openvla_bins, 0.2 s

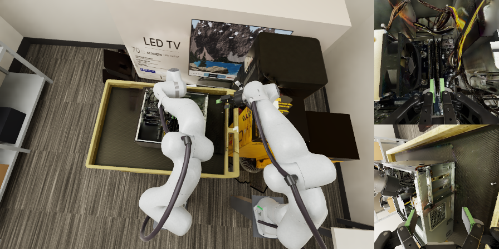R 218 -130 1129, -72 13 68, 68 29 67, 87. L -89 -56 1216, -4 75 66, -99 -9 5, 12. Camera 1218, 0 -30 -95

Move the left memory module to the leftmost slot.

128 128 128 128 128 128 255 128 128 128 127 128 128 35
